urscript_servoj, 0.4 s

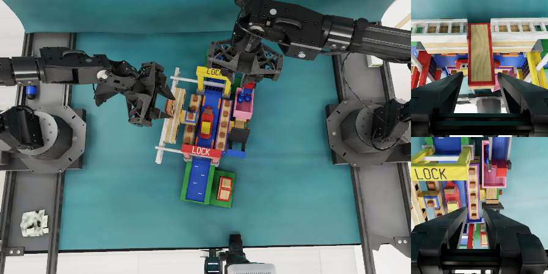R joints -16 8 -5 2 86 88, 94 -77 229, -3 3 -100, -22 -98 -2, 19. L joints 16 -11 37 -23 38 -138, 56 102 154, -10 -50 -86, 98 -19 0, 43. Camera -164 7 800, 21 0 -98, -2 -100 0
servoj([-0.2752, 0.1345, -0.0814, 0.0357, 1.4996, 1.5280]) # right
rq_move(180) # right
servoj([0.2818, -0.1951, 0.6529, -0.3938, 0.6631, -2.4120]) # left
rq_move(84) # left

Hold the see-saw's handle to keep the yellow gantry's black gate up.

servoj([-0.0831, 0.3500, -0.1909, 0.0806, 1.3940, 1.6917]) # right
rq_move(217) # right
rq_move(77) # left
